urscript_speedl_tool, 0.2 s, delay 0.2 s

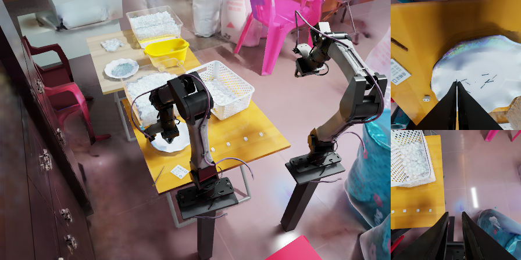R 419 732 1015, -17 87 45, 94 1 34, 23. L -114 950 849, 0 100 -1, -36 1 93, 1. Camera 991, 0 72 69, 100 1 0

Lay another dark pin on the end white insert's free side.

speedl(in_tool([0.000, 0.000, 0.000, 0.00, 0.00, 0.00]), a=5) # right
rq_move(189) # right
speedl(in_tool([-0.121, -0.031, -0.036, 0.02, 0.00, 0.70]), a=5) # left
rq_move(255) # left
